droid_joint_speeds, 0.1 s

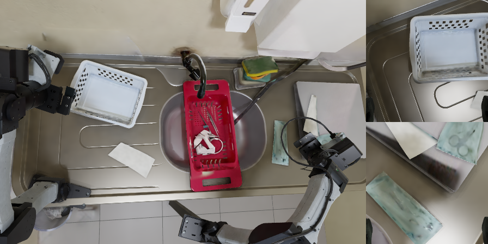R joints -32 100 84 -40 3 2, 381 -523 163, 44 -34 -83, -57 -82 3, 98. L joints 12 78 99 -85 7 12, 278 314 298, 47 -2 -88, -3 -100 1, 98. Camera 134 49 979, 23 -12 -97, 27 -94 18

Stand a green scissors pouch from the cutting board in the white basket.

[-0.07, 0.43, 0.24, 0.27, 0.18, 0.21, 0.00, 0.00, 0.00, 0.00, 0.00, 0.00, 0.00, 0.00]
